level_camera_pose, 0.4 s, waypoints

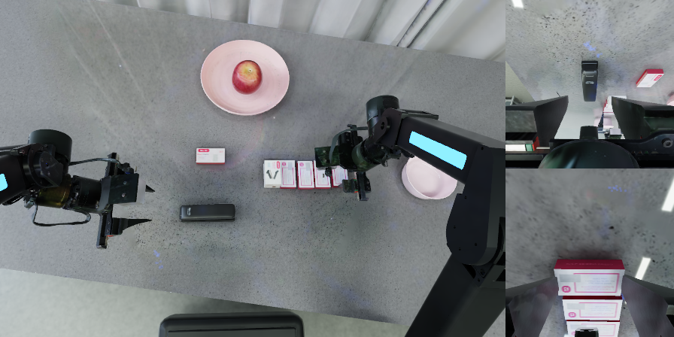R 252 697 240, -18 98 1, 1 1 -100, 63. L -170 613 136, 70 72 2, -2 0 100, 56. Camera 715, 6 94 33, 100 -6 0
R563674310482598501501501400063 L457653284570572502498500600056

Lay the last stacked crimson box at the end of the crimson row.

R562675309480598500501500400062
